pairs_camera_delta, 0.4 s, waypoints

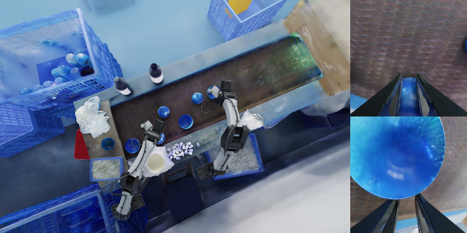R 330 -133 1011, 20 -11 97, 65 -73 -21, 33. L -155 114 992, -21 -2 98, 74 -66 15, 30. Camera 1026, 0 -15 -99

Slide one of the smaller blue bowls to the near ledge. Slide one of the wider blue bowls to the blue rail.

R: position x=-29 y=-42 z=+10 rotation rx=+3.2 ry=+2.1 rz=-3.9 grip=-1 | L: position x=+8 y=+9 z=-26 rotation rx=-0.2 ry=+2.2 rz=-0.7 grip=-1
